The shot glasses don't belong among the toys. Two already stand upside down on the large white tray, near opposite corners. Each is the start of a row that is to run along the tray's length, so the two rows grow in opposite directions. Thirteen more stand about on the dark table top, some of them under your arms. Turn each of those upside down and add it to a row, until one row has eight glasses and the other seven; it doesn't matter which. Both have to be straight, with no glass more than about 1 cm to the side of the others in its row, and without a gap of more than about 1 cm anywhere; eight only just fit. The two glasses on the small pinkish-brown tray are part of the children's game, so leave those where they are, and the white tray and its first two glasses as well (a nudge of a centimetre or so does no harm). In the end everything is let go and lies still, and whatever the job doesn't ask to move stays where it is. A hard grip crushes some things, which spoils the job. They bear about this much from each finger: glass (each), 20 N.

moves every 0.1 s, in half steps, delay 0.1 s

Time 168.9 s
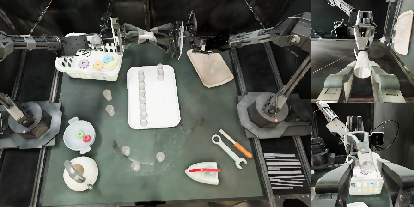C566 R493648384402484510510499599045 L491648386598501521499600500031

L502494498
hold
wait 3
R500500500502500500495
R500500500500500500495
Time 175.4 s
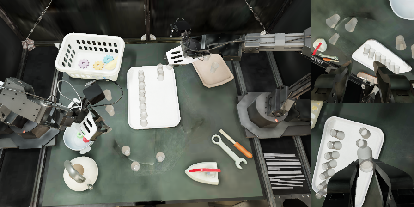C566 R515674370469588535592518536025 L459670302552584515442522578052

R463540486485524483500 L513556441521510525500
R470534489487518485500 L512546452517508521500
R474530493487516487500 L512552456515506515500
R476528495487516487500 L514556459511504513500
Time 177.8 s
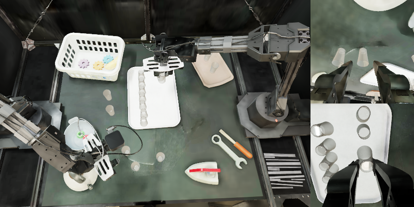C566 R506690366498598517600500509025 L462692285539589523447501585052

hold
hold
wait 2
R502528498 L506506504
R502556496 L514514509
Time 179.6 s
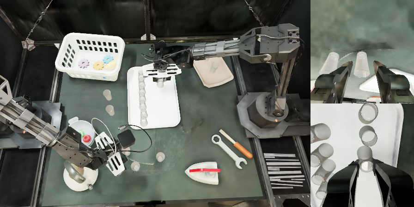C566 R505701366497598518600501508025 L469704290538589524447500585052

R510510502 L522502509
R510510502 L518498507
R508506500 L514494505
R508506498 L512492503
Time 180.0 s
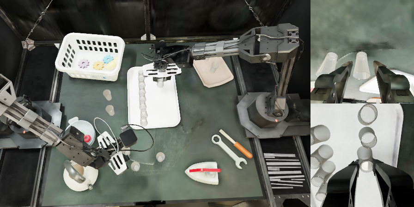C566 R505701367497598518600502508025 L470705291538589524447500585052

R510508498 L512492503
R508506498 L512492503
R508506498 L512492503
R506506498 L508494502
R506504498 L504496502
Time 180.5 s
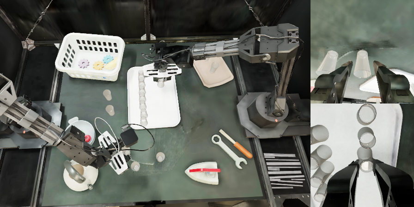C566 R506702367498598518600501508025 L471705291538589524447500585052

R504502498
hold
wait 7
R498500500500500502521 L500498500500500500495
R500500500500500500521 L502498498500500500495
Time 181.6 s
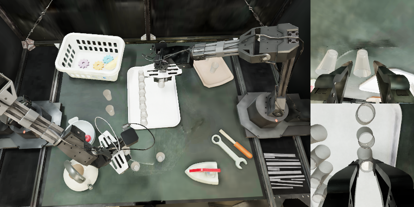C566 R506702367499598517600500508032 L472705291538589524446501584050

R496496500500500502513 L502498498500500500490
R498496500 L500498500500500500490
R498496502 L500500500502500500490
R498496502 L500500500502500500490
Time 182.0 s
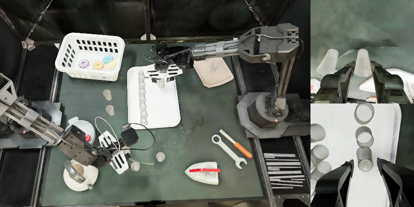C566 R506702367499598517600500509045 L472704291538589524446501584036

R496496500 L500500498500500500490
R498496502 L500500498500500500490
R498496502 L498502498500500500495
L498502498500500500495
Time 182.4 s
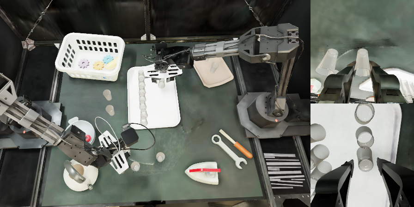C566 R506702367498598517600500509045 L472704291538589524446501584032

L498502500500500500495
L500500500500500500505
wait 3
R498472500506496504500 L498472506
R498444502512490511500 L495444512
R502424500519482517500 L491414526498500498500
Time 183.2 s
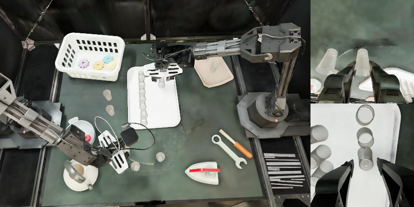C566 R506698368495598520599503510045 L471701291538589524447500585032

R504422498523476521500 L488402544496496494500
R510424496523472523500 L485406559489490483500
R516424499523470523500 L481418567485486477500
R526428507523468521500 L479426573483484473500
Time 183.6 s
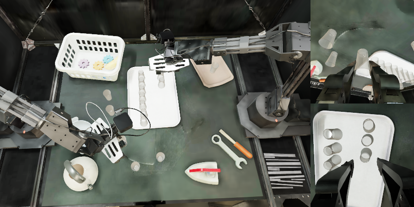C566 R508682370477592531596516525045 L469684300545587521444510582032

R532432509523466519500 L481432575481484471500
R535438516521468521500 L484436585481484471500
R537438522519470521500 L486440591481484473500
R539442526519470521500 L488446596483486475500
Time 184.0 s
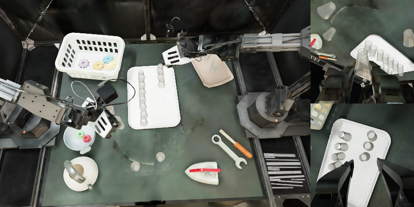C566 R513668372457582537585523548045 L467670314559579516440530574032

R537446528517468519500 L492446594483486473500
R531456523513472517500 L496454588483486477500
R525466523509476516500 L501462578485486479500
R517478515505480514500 L503472566487488483500
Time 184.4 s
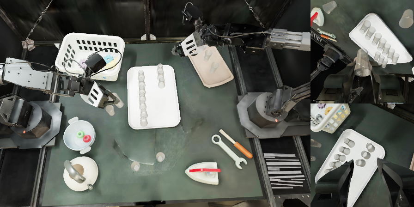C566 R520657376440572536570525566045 L466660330569571514440546566032

R513484515503484514500 L505474564487490483500
R511486513503482514500 L507474568485490481500
R509494512502486510500 L509474564487488481500
R507496514499486512500 L515472569485488479500
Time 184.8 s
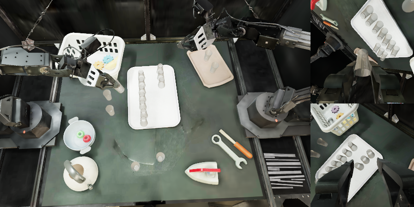C566 R523651379430564532559526576045 L467655341576564513442556559032

R505496514501484514500 L519472573485488479500
R503500512499488512500 L517476567487488481500
R501502512497488514500 L521484569485486481500
R500504510499484514500 L525484573485488479500
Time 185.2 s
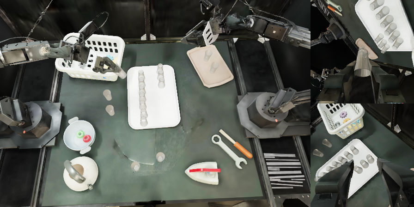C566 R524648381422557527548526584045 L469651351582556512447567552032

R500508510497488514500 L523486571485486481500
R496512510497486516500 L525490573483486477500
R488514509499480520500 L531494575483486475500
R490518510497486516500 L525496567485486479500
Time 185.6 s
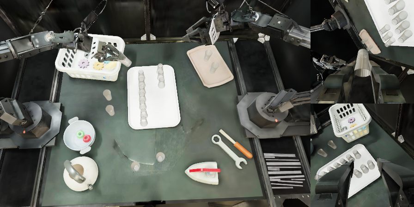C566 R525646383414547521535523591045 L473649363588546514453577543032

R480518509497488522500 L527496567483484477500
R468520505501484526500 L533498570481484473500
R452518502505486532500 L537498574477482469500
R442514501504490536500 L537498572475482467500
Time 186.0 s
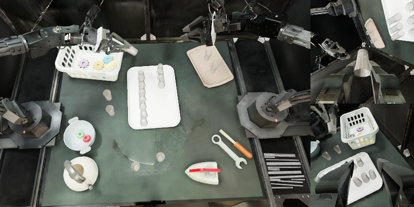C566 R521646384406532515522520596045 L478648374592534518462587531032

R430516499506498538500 L535498560477482467500
R422514493508500538500 L532496555477480467500
R420516488510502534500 L526496545477480467500
R428516493511502533500 L522494535479482467500
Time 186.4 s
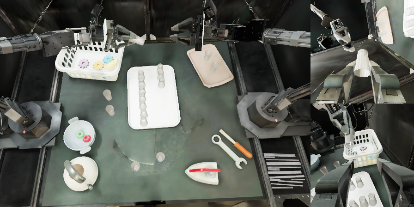C566 R509646385402508516517511598045 L483648383595518525477596516032

R452518494503502522500 L515500519485488477500
R458514494507498522500 L516506509485490479500
R458512496513494525500 L516508503483488477500
R464510494509494518500 L512510499487492481500
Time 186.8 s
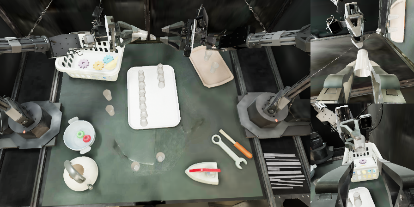C566 R502647384402493516515504599045 L485646386595506532491599506032

R468504497503494514500 L514508497493494488500
R468506497502494508500 L514510499496496494500
R468506499502496506500 L516512497496496496500
R468506497502496506500 L516510497496498496500
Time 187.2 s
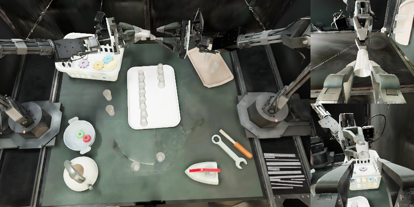C566 R498647385402487513513500599045 L487647386594502535497600501032

R470508495500494506500 L516506497
R472508495500494506500 L516504499498498496500
R474508495500494504500 L516500499500498494500
R476506495 L514498499
